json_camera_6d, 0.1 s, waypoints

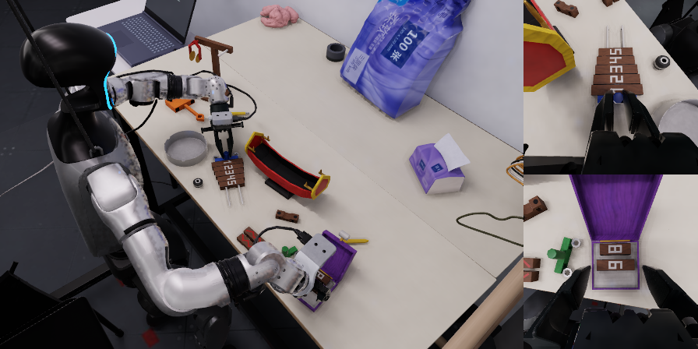R 100 222 895, 34 29 89, 73 52 -45, 75. L -94 -54 1144, 13 99 10, -98 14 -13, 14. Camera 851, 0 -66 -75
{"right": {"position": [0.100, 0.222, 0.895], "rotation": [0.595, -0.803, 0.030, 0.727, 0.522, -0.446], "gripper": 0.075}, "left": {"position": [-0.094, -0.054, 1.144], "rotation": [0.137, 0.080, -0.987, -0.982, 0.140, -0.125], "gripper": 0.014}}

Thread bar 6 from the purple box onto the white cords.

{"right": {"position": [0.101, 0.227, 0.905], "rotation": [0.593, -0.804, 0.034, 0.727, 0.517, -0.453], "gripper": 0.073}, "left": {"position": [-0.095, -0.052, 1.145], "rotation": [0.152, 0.084, -0.985, -0.981, 0.133, -0.140], "gripper": 0.000}}
